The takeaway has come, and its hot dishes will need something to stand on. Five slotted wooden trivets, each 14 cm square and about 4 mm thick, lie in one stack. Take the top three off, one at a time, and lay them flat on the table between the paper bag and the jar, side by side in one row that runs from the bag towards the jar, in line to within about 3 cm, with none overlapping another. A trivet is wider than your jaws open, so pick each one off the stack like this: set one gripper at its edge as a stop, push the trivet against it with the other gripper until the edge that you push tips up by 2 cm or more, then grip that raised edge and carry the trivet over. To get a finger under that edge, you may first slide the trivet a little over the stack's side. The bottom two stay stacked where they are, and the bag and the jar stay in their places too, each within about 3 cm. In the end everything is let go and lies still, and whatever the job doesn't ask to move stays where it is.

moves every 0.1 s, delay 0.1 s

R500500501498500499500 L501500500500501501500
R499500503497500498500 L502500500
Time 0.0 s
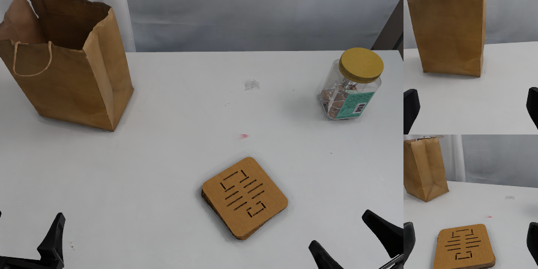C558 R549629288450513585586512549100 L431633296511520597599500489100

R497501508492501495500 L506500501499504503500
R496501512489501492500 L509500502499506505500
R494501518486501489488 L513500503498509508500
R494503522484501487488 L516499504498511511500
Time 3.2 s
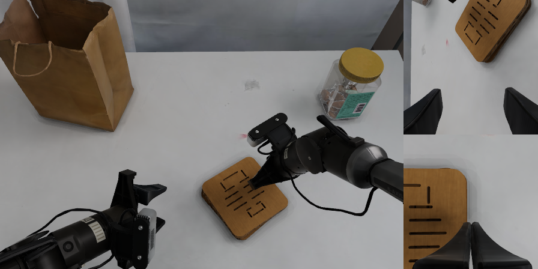C558 R534667332483593532583496555000 L484649306557562554484573433056

L535514507511520510500
L534515507510519509500
L530514507509517508500
L523510505507513505500
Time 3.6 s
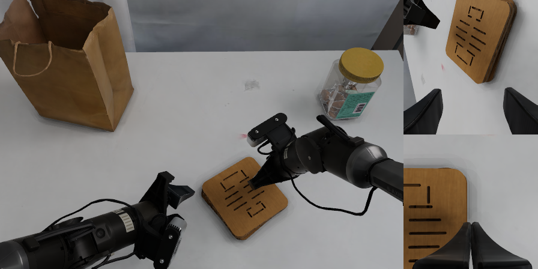C558 R534667332483593532583496555000 L493655308561564547463575446056

L519509504506512504500
L516509503506510504500
L515508503505509504500
L512505502504507502500
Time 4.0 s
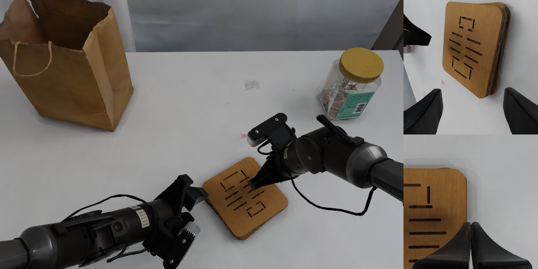C558 R534667332483593532583496555000 L498659309562565544452576455056

L510504502503505501500
L509505501503505501500
L509506501503506502500
L508505501503505501500
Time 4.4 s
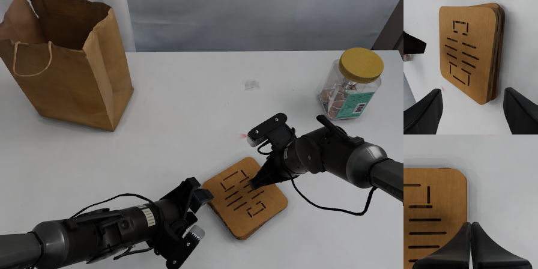C558 R534667332483593532583496555000 L499662309562566542448575459056

L508504501502505501500
L507503501502504501500
L506502501502503500500
L505500501
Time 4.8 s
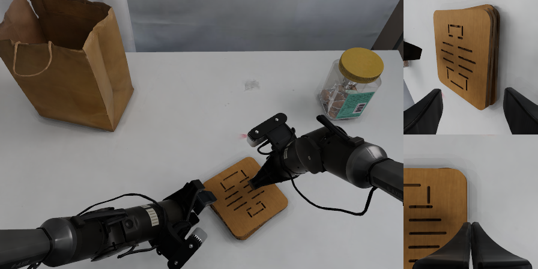C558 R534667332483593532583496555000 L500664309562567541445575462056

L504499501
L504499501
L503499501
L503499501
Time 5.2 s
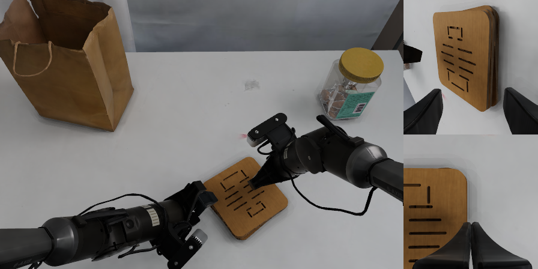C558 R534667332483593532583496555000 L501664309563566541445575464056

L503499501
L502499501
L502499500
hold
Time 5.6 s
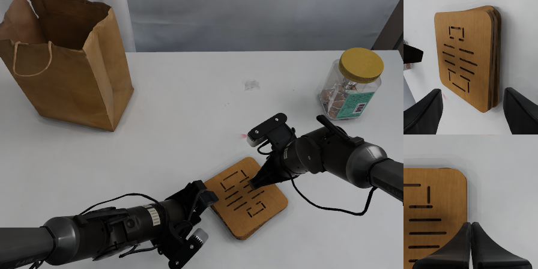C558 R534667332483593532583496555000 L501663310563566541446576464056

hold
hold
hold
R502505502 L503502501
R504510503 L506504503
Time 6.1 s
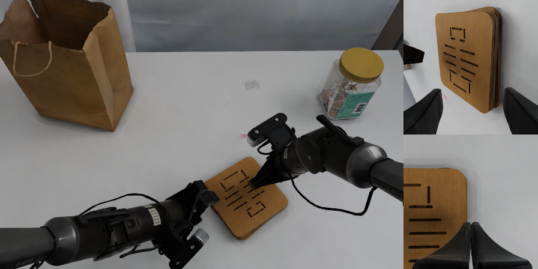C558 R534667332483593532583496555000 L502664310563565541446576464056

R504508503 L505503502
R504509503 L504504502
R505510502 L503504501
R505512502 L503505501
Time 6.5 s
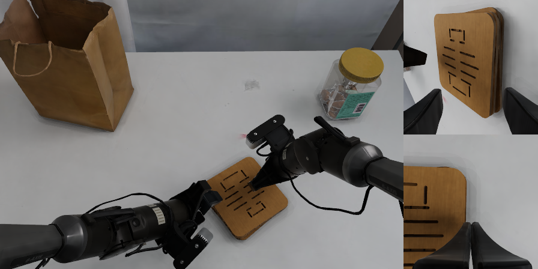C558 R534670333483593532582495557000 L503665310563566541445575464056

R505512501 L503505501
R505510501 L503504502
R504509500 L502504501
R503510500 L502504501
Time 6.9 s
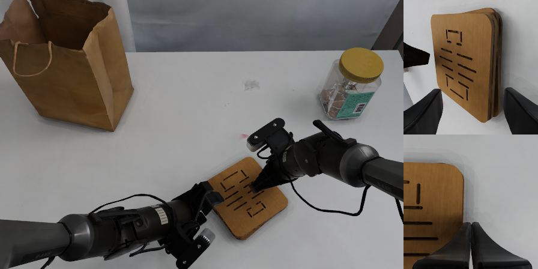C558 R534673333483593532582495557000 L504667311563566541445575464056

R502508500 L501503501
R503506500
R503503499
R503502499
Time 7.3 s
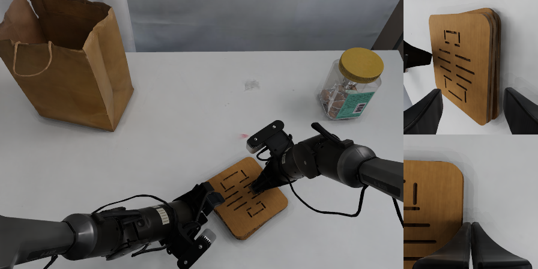C558 R534674333483593532582495557000 L504668311563566541445575464056

R503502499
R503502500
R502501500
hold
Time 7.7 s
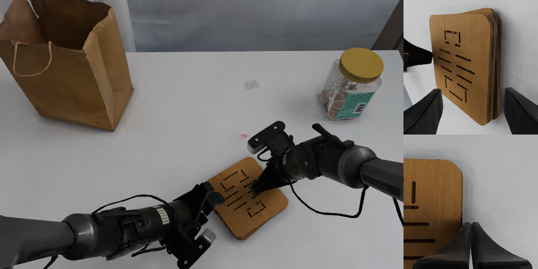C558 R535675333483593532583496556000 L504668311563566541445576464056

hold
hold
R498500498499501501500 L500502500
R495500497499501502500 L499504499
R492500495498500504500 L499507499
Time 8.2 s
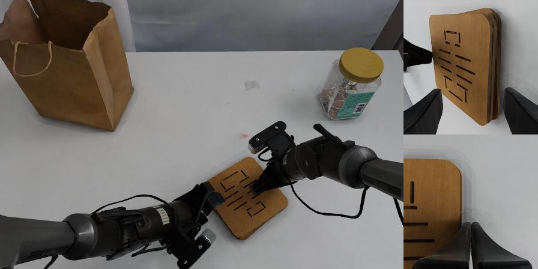C558 R535675333482593532584497555000 L504668311564565541446576464056

R491500494497499504500 L499509499
R492499495498499504500 L498509498
R492499494497499503500 L498509498
R492500494497499503500 L498509497
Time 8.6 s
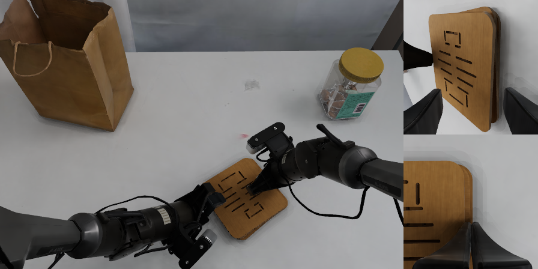C558 R532675332478593530583502555000 L505670312564565542446576464056

R493500494497500503500 L498509497
R493499494497499503500 L498509497
R494500494497499502500 L498508497
R496500494497499501500 L498507496
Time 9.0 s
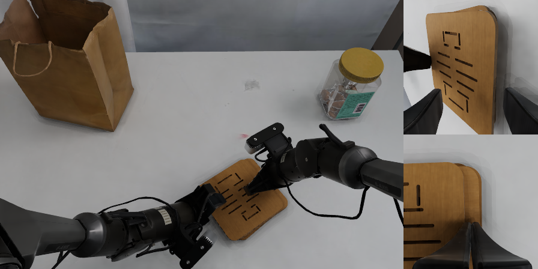C558 R530675331474592528584506555000 L505672312564565542446576464056

R497500496 L498505496
R498500496 L498504496
R498499497 L498503496
R498499497 L498503496
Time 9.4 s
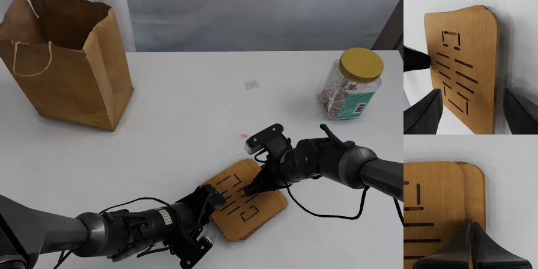C558 R530675330474593528584507554000 L505672312564565542446576464056

R498499497 L498503496
R498499498 L498503497
R498499500 L498502498
R498499501
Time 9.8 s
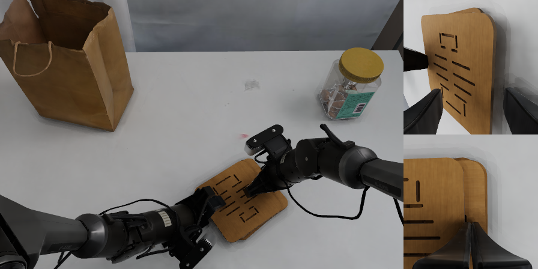C558 R530675329474593526583508555000 L505673311564565541446576464056

R498499501
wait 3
L505500502
R500501500 L510500505
L512499507
L513497508
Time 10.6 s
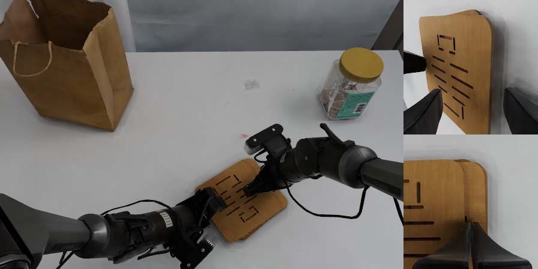C558 R530675330474593526583508555000 L506673311564565541445576464056

L509493507
L506490505
L506485505500499499500
L508479505503499496500
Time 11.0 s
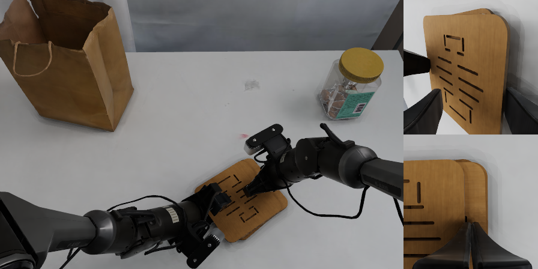C558 R530675330474593526583508555000 L508672313563566541446575462056

L508478505505500494486
L509477505506501492486
L508477505507500490476
L507477505507500490482
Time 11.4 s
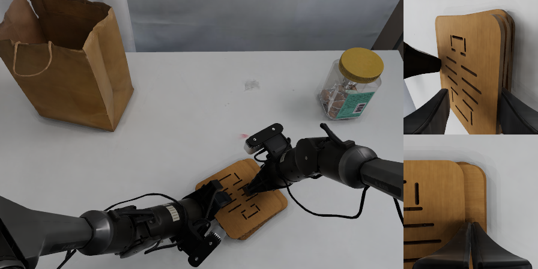C558 R530674330474593527583507555000 L509668313566561543449579465033

R500501498 L506480505506500492477
R500502498 L506482505505500493484
R500502498 L504486505504500495483
R500502498 L503489504503500497489
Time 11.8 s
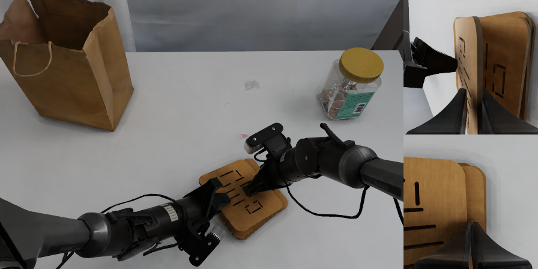C558 R530674330474593527583507555000 L511664314571554546455584469006

R500501498 L501493503502500499495
R501501498 L498501501
R503496500 L496496500
R506490502 L494491499
